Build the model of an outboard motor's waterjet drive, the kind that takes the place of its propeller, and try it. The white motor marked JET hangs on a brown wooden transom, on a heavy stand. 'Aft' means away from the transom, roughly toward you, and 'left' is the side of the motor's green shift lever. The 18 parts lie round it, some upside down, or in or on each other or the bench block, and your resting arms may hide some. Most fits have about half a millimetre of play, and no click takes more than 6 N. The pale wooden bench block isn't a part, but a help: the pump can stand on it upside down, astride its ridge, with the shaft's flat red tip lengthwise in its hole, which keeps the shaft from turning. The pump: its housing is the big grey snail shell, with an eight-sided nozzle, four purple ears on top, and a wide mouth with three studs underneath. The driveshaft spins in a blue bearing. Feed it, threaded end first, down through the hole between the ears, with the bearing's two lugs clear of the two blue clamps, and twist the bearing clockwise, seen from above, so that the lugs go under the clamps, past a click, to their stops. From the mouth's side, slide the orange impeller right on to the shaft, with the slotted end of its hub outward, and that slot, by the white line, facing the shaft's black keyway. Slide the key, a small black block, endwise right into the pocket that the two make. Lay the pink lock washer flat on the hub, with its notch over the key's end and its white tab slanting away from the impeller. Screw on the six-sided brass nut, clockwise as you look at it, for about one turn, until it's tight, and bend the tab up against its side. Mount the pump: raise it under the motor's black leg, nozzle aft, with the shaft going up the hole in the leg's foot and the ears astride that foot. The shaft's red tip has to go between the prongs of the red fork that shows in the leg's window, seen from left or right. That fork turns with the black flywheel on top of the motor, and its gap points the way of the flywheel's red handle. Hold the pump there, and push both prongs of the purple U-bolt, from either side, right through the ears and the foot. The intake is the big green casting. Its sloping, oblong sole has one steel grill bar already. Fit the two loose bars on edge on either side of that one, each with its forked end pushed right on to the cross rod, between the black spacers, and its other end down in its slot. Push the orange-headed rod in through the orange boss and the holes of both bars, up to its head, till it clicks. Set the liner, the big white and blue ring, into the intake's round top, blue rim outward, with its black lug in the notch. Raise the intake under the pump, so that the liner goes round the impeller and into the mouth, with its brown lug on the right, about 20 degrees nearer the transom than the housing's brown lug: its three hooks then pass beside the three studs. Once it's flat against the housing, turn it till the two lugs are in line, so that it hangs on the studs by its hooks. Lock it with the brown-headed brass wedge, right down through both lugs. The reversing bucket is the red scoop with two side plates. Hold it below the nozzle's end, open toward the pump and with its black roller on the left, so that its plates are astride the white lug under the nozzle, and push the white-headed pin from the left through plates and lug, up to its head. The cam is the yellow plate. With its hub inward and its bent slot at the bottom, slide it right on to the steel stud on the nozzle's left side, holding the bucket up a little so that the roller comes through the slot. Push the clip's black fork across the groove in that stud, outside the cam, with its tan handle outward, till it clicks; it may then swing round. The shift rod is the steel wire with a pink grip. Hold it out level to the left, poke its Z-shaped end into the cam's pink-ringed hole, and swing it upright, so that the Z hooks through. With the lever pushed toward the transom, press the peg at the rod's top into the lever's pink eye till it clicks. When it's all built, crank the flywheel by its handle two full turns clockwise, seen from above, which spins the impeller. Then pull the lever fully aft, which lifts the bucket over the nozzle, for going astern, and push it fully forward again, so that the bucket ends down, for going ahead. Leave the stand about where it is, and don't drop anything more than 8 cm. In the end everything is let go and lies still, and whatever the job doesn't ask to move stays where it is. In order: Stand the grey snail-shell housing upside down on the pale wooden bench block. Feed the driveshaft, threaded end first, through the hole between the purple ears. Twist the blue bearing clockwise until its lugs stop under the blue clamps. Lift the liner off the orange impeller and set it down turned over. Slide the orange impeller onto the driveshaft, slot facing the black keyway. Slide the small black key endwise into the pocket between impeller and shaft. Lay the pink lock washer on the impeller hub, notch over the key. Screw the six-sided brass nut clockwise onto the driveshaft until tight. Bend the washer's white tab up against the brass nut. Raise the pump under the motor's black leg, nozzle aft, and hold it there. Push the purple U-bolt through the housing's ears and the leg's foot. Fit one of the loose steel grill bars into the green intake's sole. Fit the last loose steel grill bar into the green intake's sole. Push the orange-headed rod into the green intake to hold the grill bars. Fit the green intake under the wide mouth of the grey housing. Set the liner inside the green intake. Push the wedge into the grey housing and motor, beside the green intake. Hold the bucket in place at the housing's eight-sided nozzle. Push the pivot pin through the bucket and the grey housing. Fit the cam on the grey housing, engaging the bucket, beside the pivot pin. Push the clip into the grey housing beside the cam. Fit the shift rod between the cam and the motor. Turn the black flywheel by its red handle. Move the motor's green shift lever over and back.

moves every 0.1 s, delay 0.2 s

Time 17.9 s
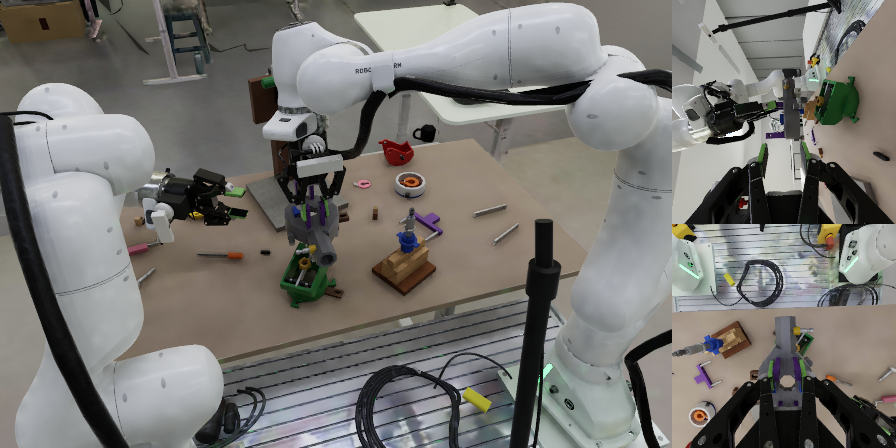C542 R487663436508596475405500470039e594585413 L451667452598500478500600500055e409593382

R507495500 L519503500
R504496499 L513501500
R503496497 L512501500
R503497497 L516502499
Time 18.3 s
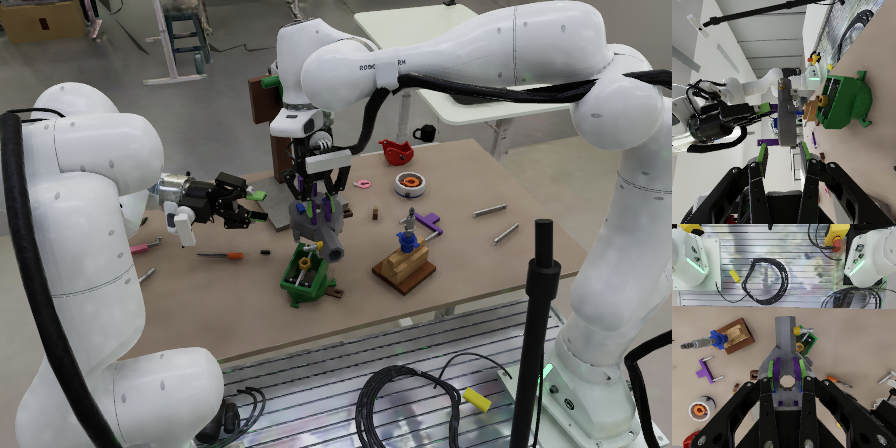C542 R489662438509596475406500466039e595584412 L460669452598500478500600500055e412592381

R503497497 L514502500
R502496497 L509501500
R502496497 L508501500
R502496497 L506500499
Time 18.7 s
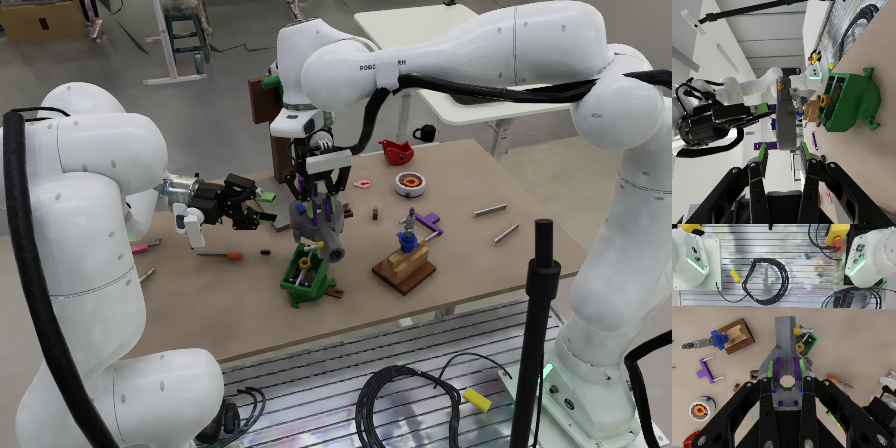C542 R489662438509596475406500466039e595584412 L465670452598500478500600500055e413591381

R502496497 L507500499
R502496497 L507500499
R502496497 L509500499
R502497498 L505500500
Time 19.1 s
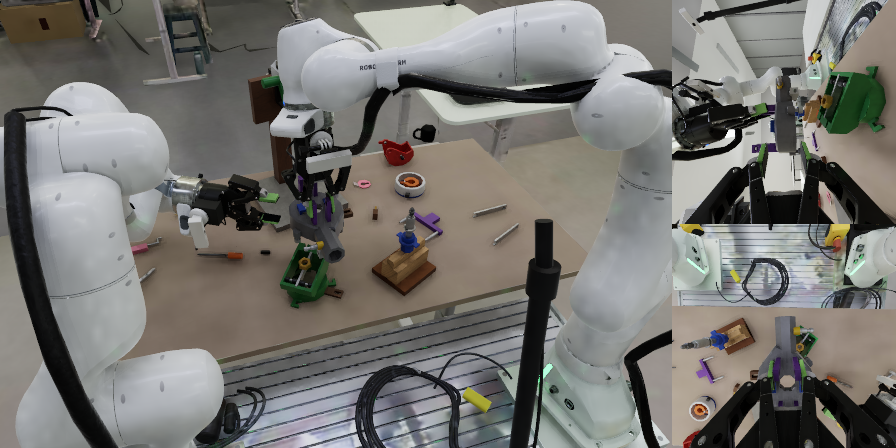C542 R489662438509596475406500466039e595584412 L467670452598500478500600500055e414591381

hold
hold
hold
hold
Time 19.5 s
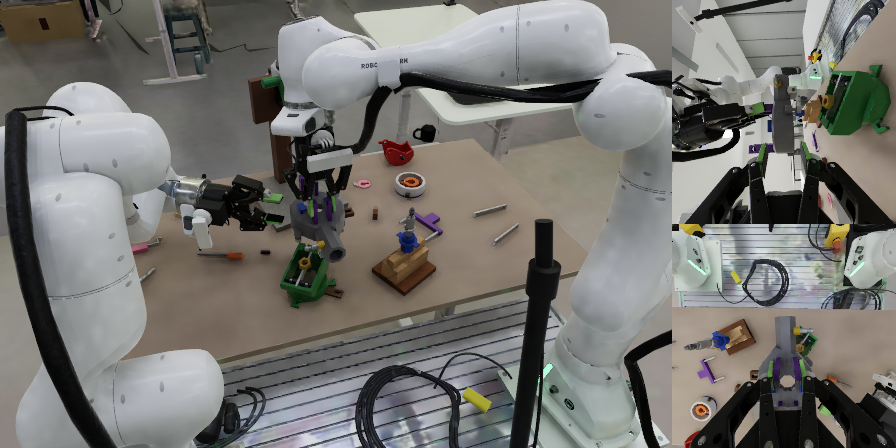C542 R490661437509596475406500466039e595584412 L469670452598500478500600500055e414591381

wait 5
L503500499
L506500498
L510499497
L511499498500500501500
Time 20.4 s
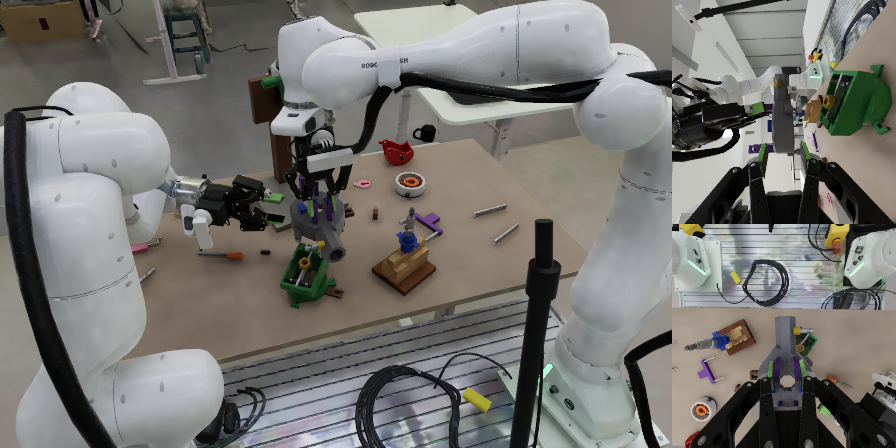C542 R490661437509596475406500466039e595584412 L470670451598500479500600500055e415591380

L509500498
L507500499
L506501498
L508501498
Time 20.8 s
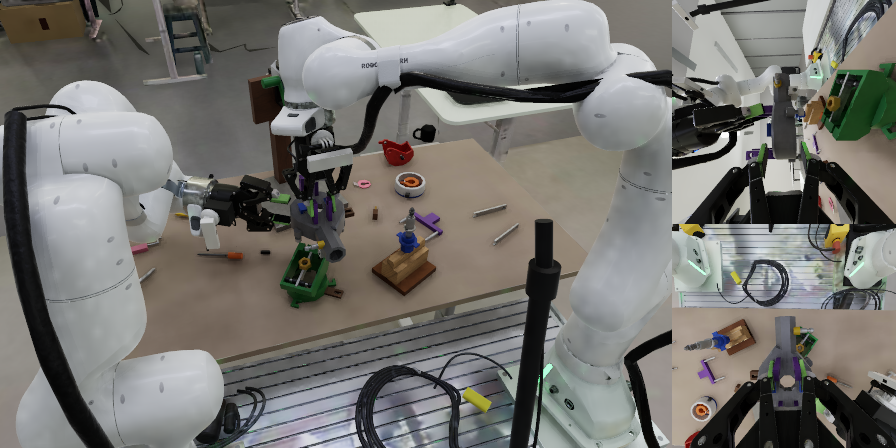C542 R490661437509596475406500466039e595584412 L473670451598500479499600499055e416590379

L507500498
L505500499
L504500499
L503501500
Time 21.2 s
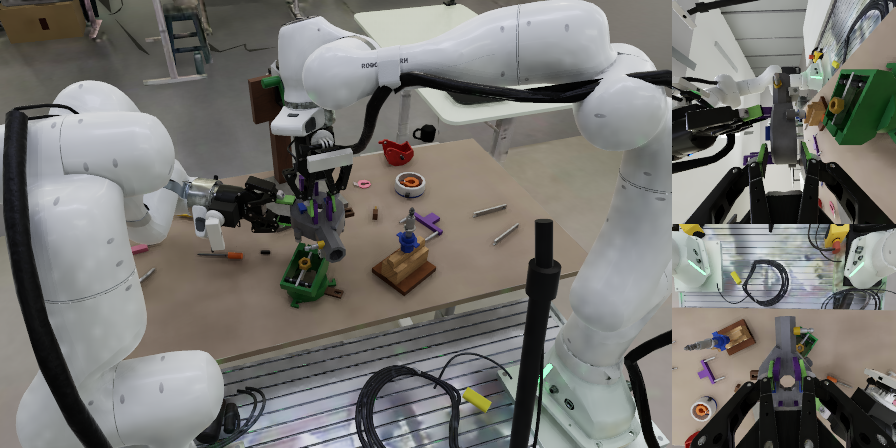C542 R490661437509596475406500466039e595584412 L476670450598500479499600499055e417589379

hold
L500500500500500500460
L500500500500500500460
L500500500500500500460
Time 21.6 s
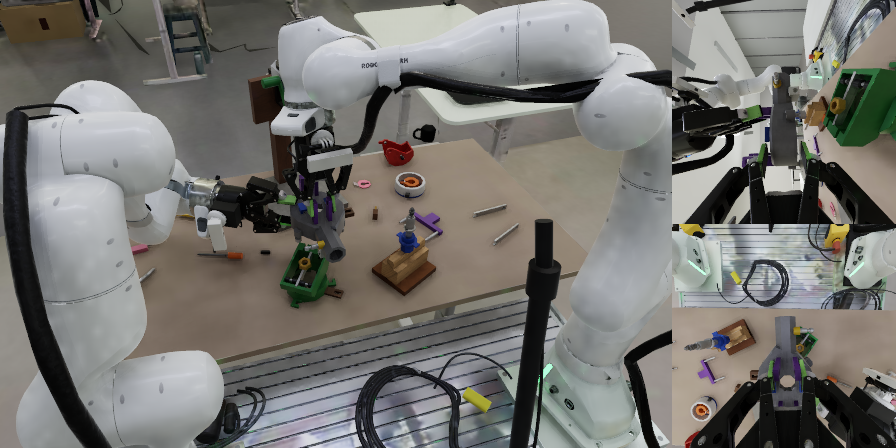C542 R490661437509596475406500466039e595584412 L477670450598500479499600499053e417589379

L500500500500500500460
L500500500500500500460
L500500500500500500460
hold
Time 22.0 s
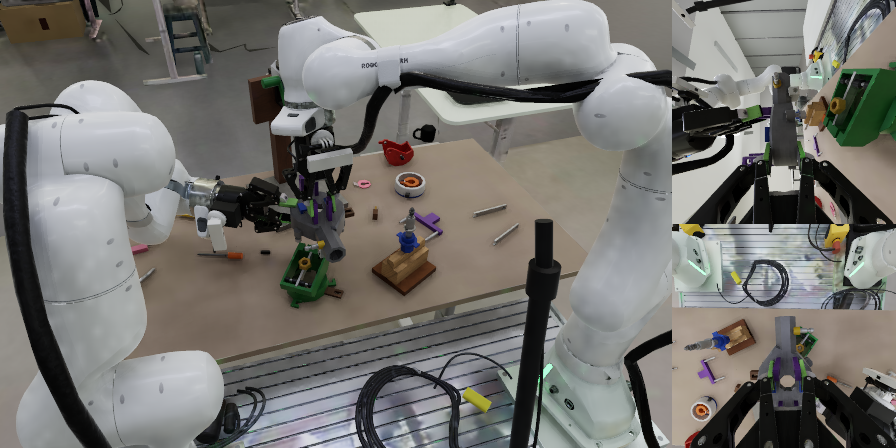C542 R490661437509596475406500466039e595584412 L477670450598500479499600499041e417589379

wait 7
R500501500500500500514
R500501500500500500510
R500501500500500500510
hold
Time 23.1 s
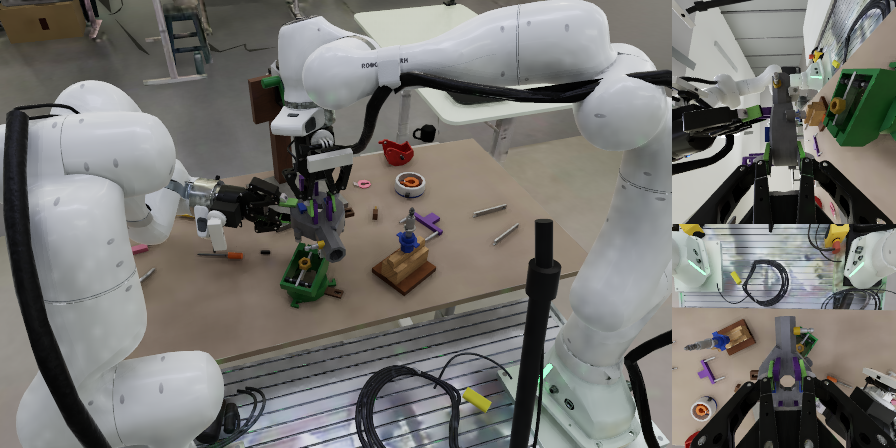C542 R490661437509596475406500466042e595584412 L477670450598501479499600499041e417589379

R500502500 L499497499
L499498500
hold
hold
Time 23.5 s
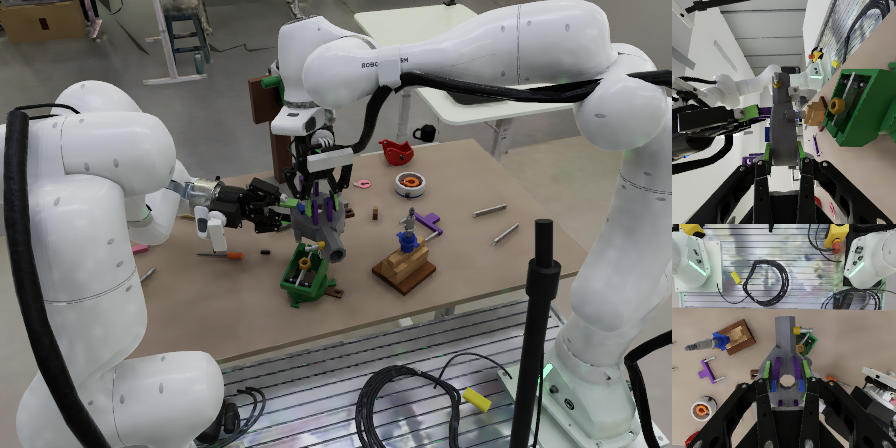C542 R490661437509596475406500466049e595584412 L477670450598501479499600499041e417589379

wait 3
R500496501
R500492502
R499484504
R499478506
R499475508
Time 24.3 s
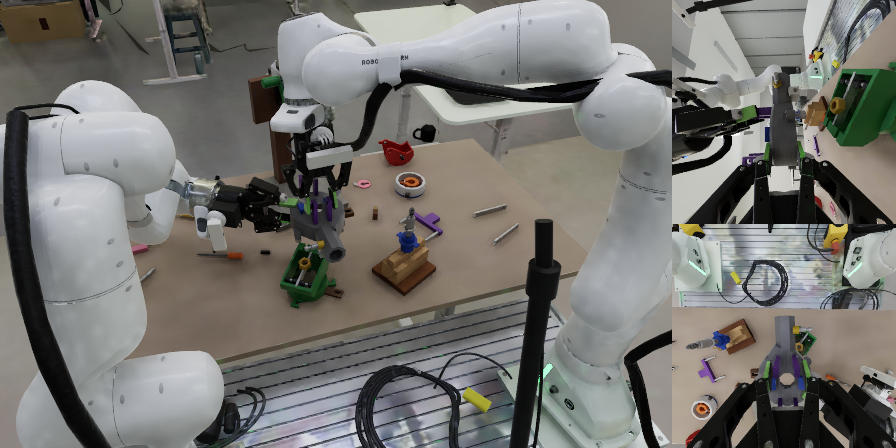C542 R489659437508596475406499466049e595584412 L477670450598500479499600499041e417589379

R501475508
R511480511497501500500
R521485513495503500500
R530494514493505502500
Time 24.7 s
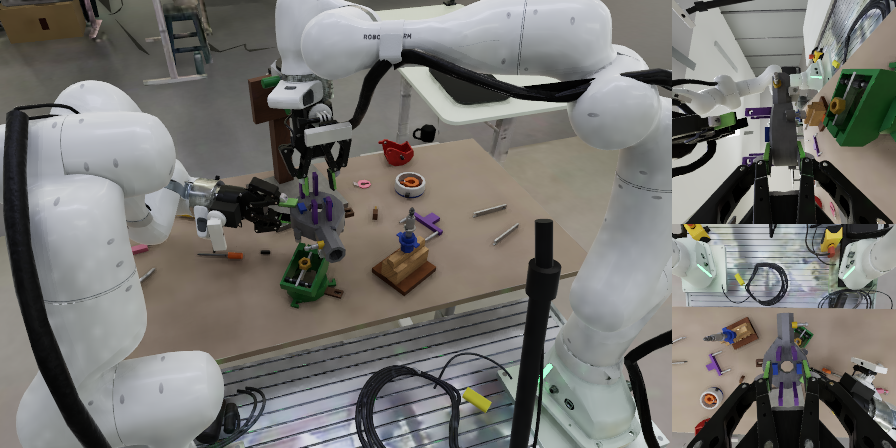C542 R489649440508596475406499467049e595584413 L477670450598500479499600499041e417589379

R533500511492506502500
R532503508492505502500
R531504510491506503500
R532506509490507503500
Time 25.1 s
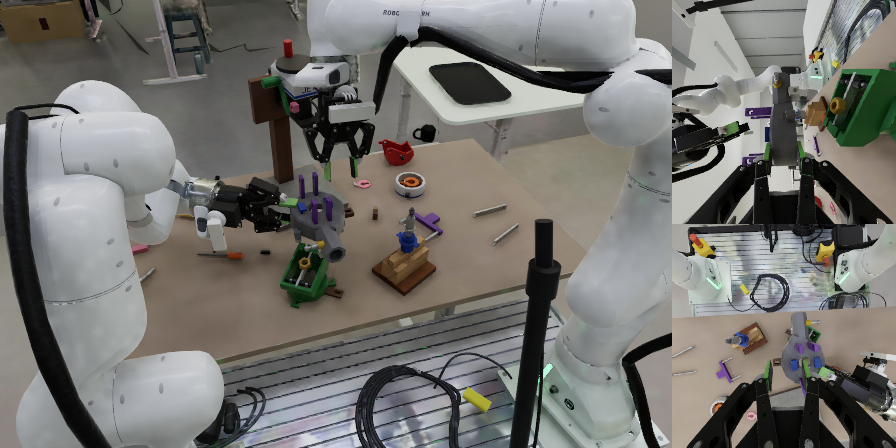C542 R501646446505593464403495474049e601582411 L477670450598500479499600499041e417589379

R529506508491506503500
R528509506490507503494
R528511505488509503494
R522509505491506503500
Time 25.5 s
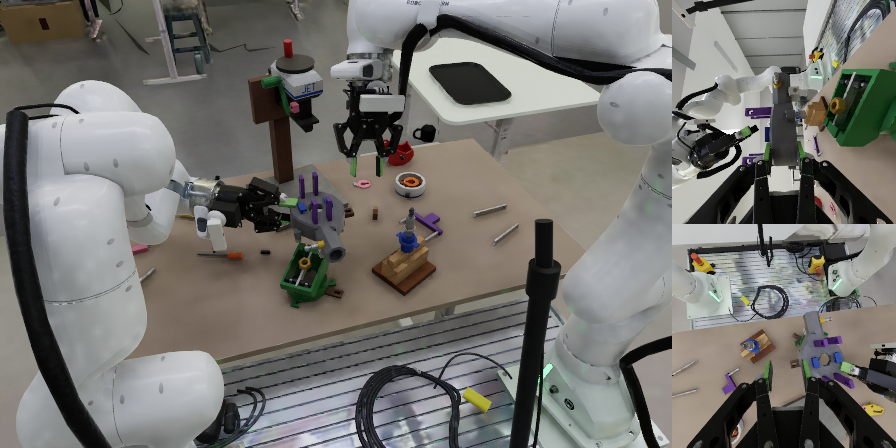C542 R513649451497588452402489485049e607580408 L477670450598500479499600499041e417589379

R519509504491506503500
R519511500488509503500
R527517504485511505500
R527518506485511505500
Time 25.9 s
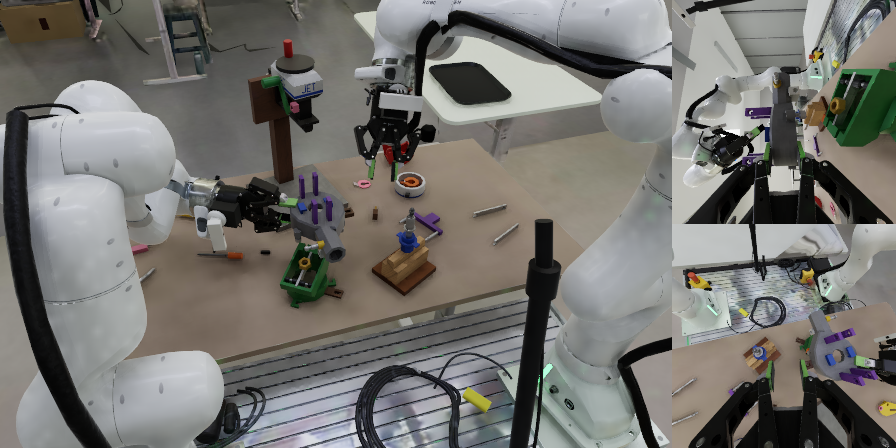C542 R521653453489579440401485498043e610579408 L477670450598500479499600499041e417589379

R520517501486510504500
R519517501486510504500
R521517503485511505500
R521517503485511505500
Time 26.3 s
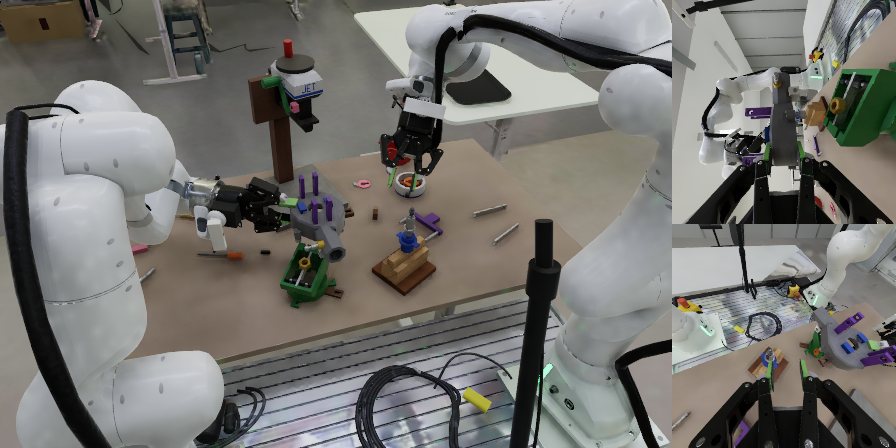C542 R531660455474564428403481518043e612579411 L477670450598500479499600499041e417589379

R519518502486510505500
R518518501486510504500
R516518501486511504500
R515518501486511505500
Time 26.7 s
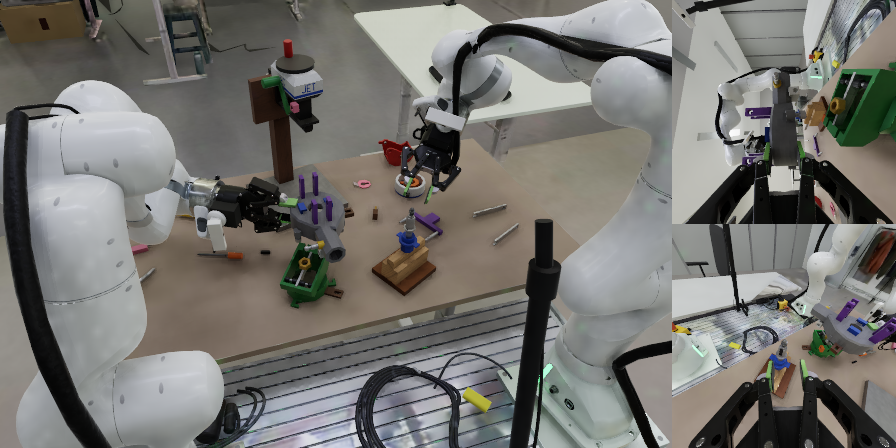C542 R540668456459545421409482537043e614581416 L477670450598500479499600499041e417589379

R512520499486511505500
R509521498486510504500
R503524495486510504500
R499524494486510505500
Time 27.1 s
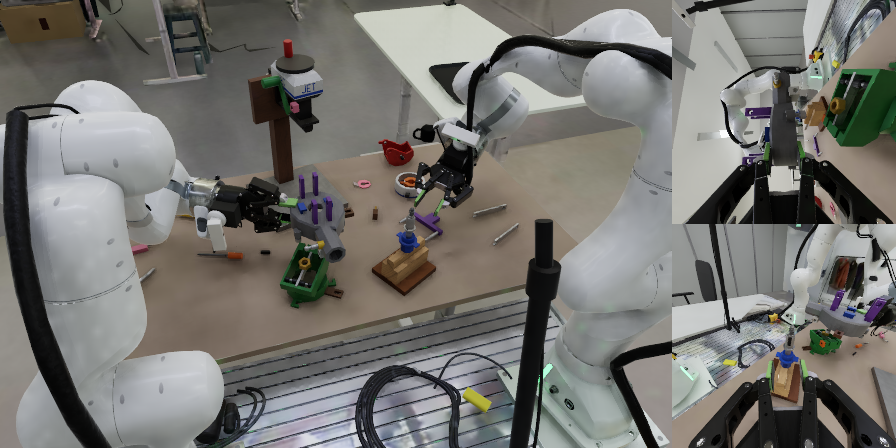C542 R545675457446528421416487553043e616583423 L477670450598500479499600499041e417589379

R498515495492507503500
R496512496495505502500
R493508495496504501500
R492514492494505502500
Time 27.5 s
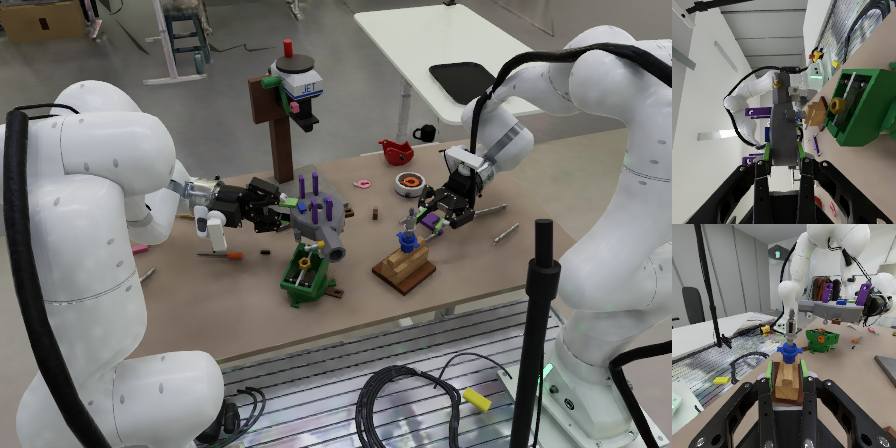C542 R546685455434510425425494566043e616588433 L477670450598500479499600499041e417589379

R494514495495504502500
R495508498497503501500
R497503499
R497503498499502500500
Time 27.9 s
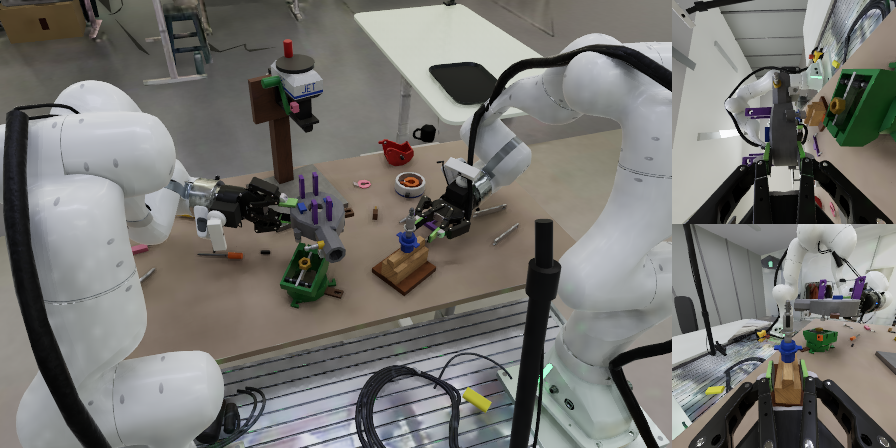C542 R543689452430504429428498570043e616590437 L477670450598500479499600499041e417589379

R496504497498502501500e506502504
R496506496498502501500e506504506
R496506498498502501500
R497505498
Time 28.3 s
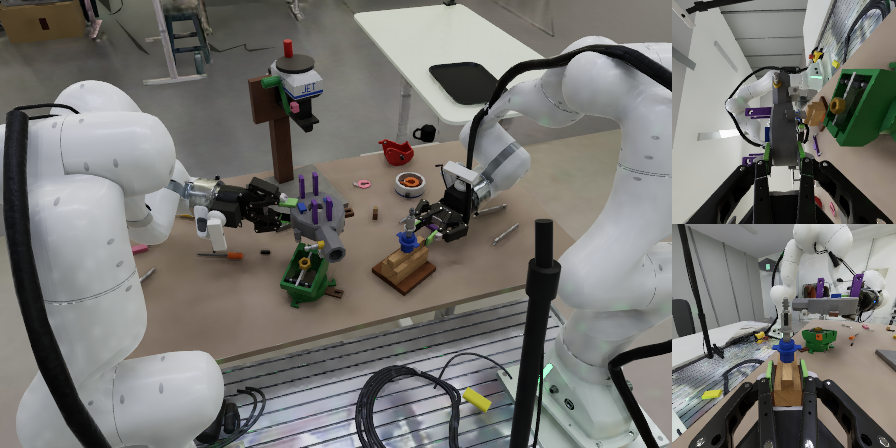C542 R542690451429502430430499571043e616590438 L477670450598500479499600499041e417589379

R497502498
R499501499
hold
hold
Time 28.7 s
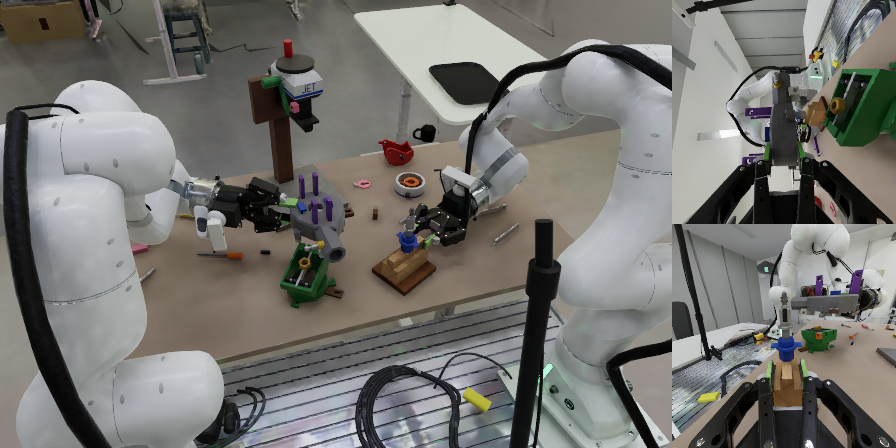C542 R541692450428500431431500572043e617591440 L477670450598500479499600499041e417589379

R500500500500501500500
R500499500
R500499499499501501500
hold
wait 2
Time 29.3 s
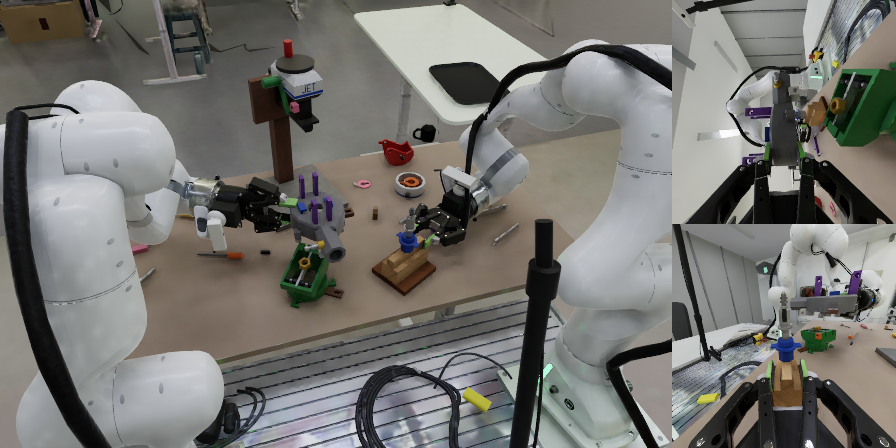C542 R541692450427500431431500573043e617591440 L477670450598500479499600499041e417589379

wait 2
R498499498
R495499496
R491500492
R489500491
R490501491
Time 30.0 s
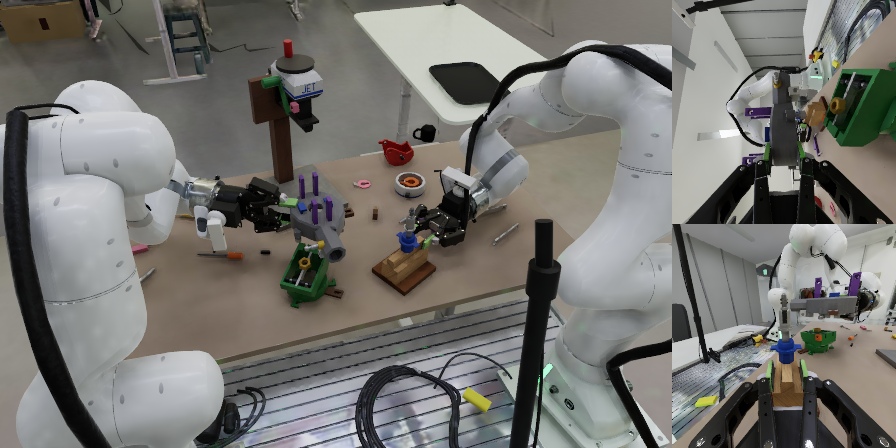C542 R540692449427499431431500573043e617591440 L477670450598500479499600499041e417589379

R495500495
R496500496
R495500496
R494501494
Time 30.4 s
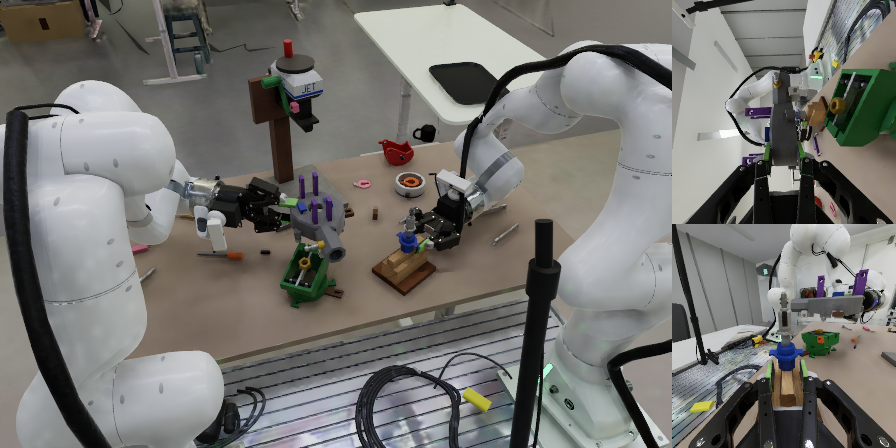C542 R537692447427499431431500573043e615591438 L477670450598500479499600499041e417589379

R494501494
R495500496e504498498
R496500497e505499499
R498500498
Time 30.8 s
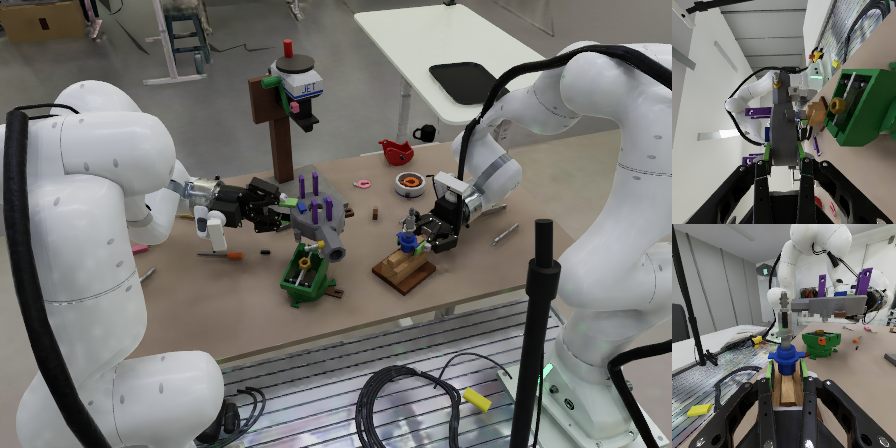C542 R535692445427499431431500573043e615590438 L477670450598500479499600499041e417589379

hold
R500501499501500500460
R500501500501500500460
R500500500500500499460
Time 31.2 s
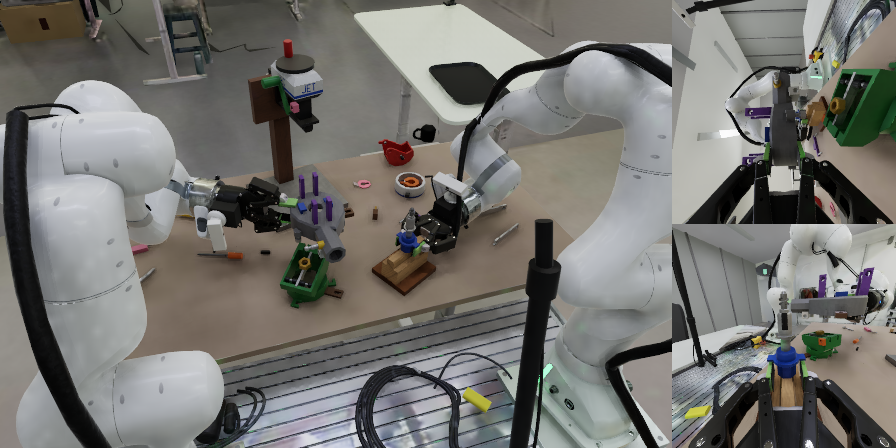C542 R534692444427499432432500573042e616590438 L477670450598500479499600499041e417589379

R500500499500500499469
R500500499500500500471
R500500499500500500471
R500500500500500500471
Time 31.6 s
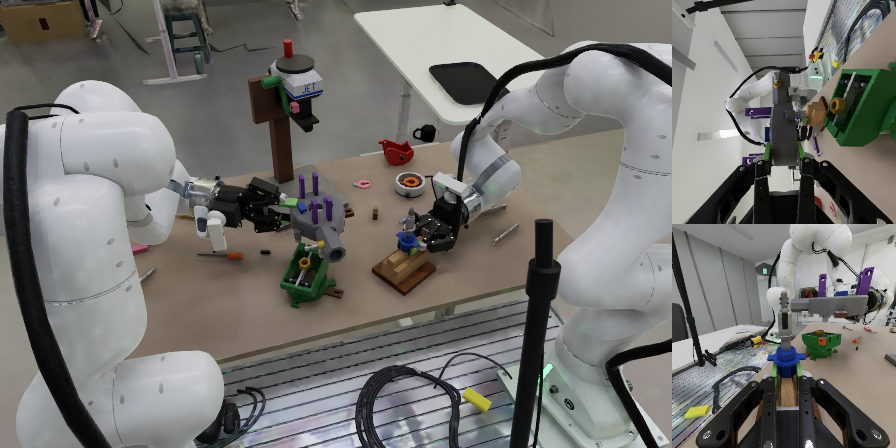C542 R534692444427499432432500573029e616590438 L477670450598500479499600499041e417589379

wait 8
R499497500
R499494500
R500485500
R500478500
R500473499
R500473498
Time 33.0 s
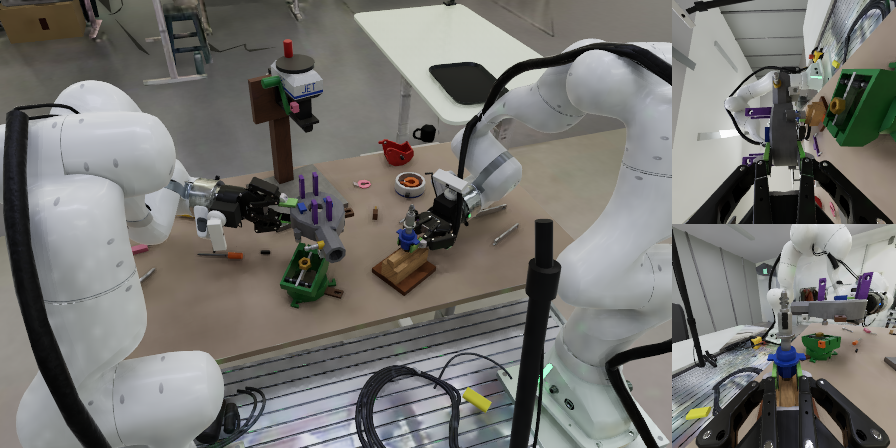C542 R534689444427499431431500573029e616589435 L477670450598500479499600499041e417589379

R500472498
R501472499499500499490
R502467497495500497490
R502463495491500495490
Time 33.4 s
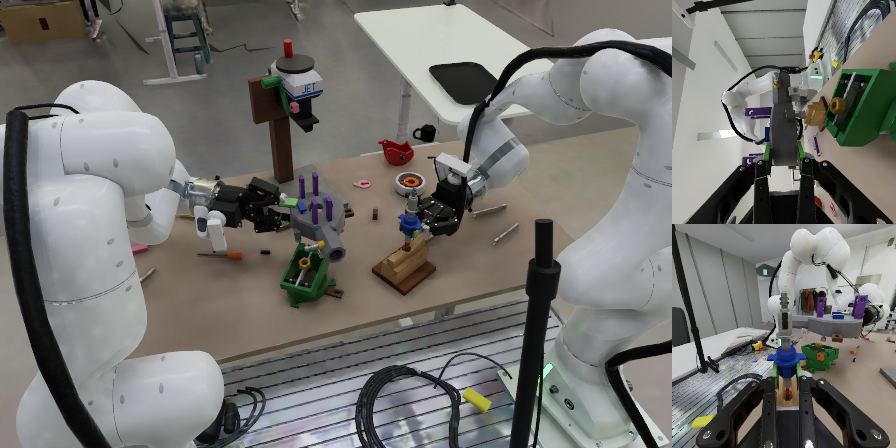C542 R534678444427499431431500573029e617584426 L477670450598500479499600499041e417589379

R503460493487501493490
R503460493484500491490
R501464494483500490490
R499467496484500490490
